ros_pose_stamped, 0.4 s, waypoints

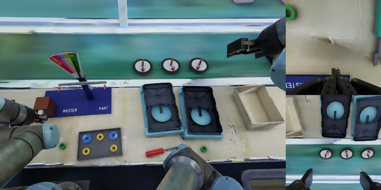R 379 -331 431, 50 1 -87, 0 100 1, 88. L 328 434 58, 26 2 -97, -7 100 0, 1. Camera 4 1 799, 53 -5 -85, -3 -100 4
right_pose: {position: {x: 0.3787, y: -0.3314, z: 0.4315}, orientation: {x: 0.000, y: 0.966, z: 0.005, w: 0.258}}
right_gripper: {position: 0.0876}
left_pose: {position: {x: 0.3276, y: 0.4342, z: 0.0585}, orientation: {x: -0.034, y: 0.991, z: 0.005, w: 0.131}}
left_gripper: {position: 0.0006}

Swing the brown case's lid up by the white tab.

left_pose: {position: {x: 0.3541, y: 0.4366, z: 0.0876}, orientation: {x: -0.034, y: 0.994, z: 0.002, w: 0.101}}
left_gripper: {position: 0.0004}
